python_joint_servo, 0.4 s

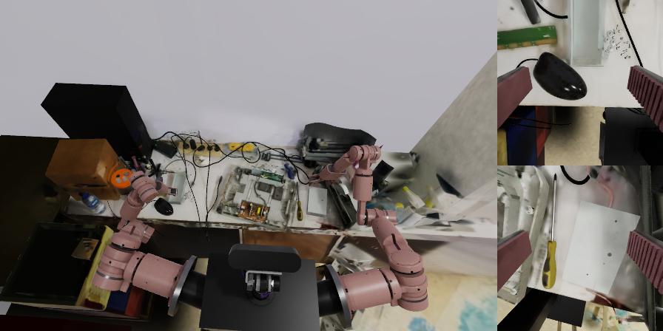R joints -45 78 103 -85 24 123 5, 494 -274 128, 12 20 -97, 13 -97 -19, 81. L joints -112 -74 100 -141 -30 136 -50, 393 447 140, 30 1 -95, 3 -100 0, 81. Camera -154 25 1254, 55 3 -84, 6 -100 0
right.servo_j([-0.792, 1.368, 1.802, -1.492, 0.420, 2.153, 0.086])
right.gripper.move(0.081)
left.servo_j([-1.950, -1.295, 1.749, -2.458, -0.516, 2.376, -0.867])
left.gripper.move(0.081)

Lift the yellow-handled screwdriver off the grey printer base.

right.servo_j([-0.589, 1.567, 1.661, -1.149, 0.188, 2.063, 0.255])
